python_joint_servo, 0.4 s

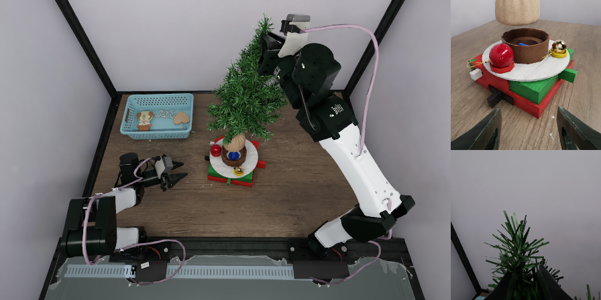R joints 36 85 113 -21 16 11, 370 -97 577, 94 34 10, 35 -91 -23, 18. L joints 3 76 17 28 67 29, 259 166 124, 38 -90 -23, -92 -39 0, 43. Camera -168 -8 952, 52 2 -85, 0 -100 -2
right.servo_j([0.626, 1.486, 1.968, -0.367, 0.279, 0.192])
right.gripper.move(0.018)
left.servo_j([0.051, 1.334, 0.291, 0.493, 1.166, 0.502])
left.gripper.move(0.043)

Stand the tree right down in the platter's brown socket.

right.servo_j([0.620, 1.478, 1.968, -0.400, 0.266, 0.209])
right.gripper.move(0.000)
left.gripper.move(0.044)
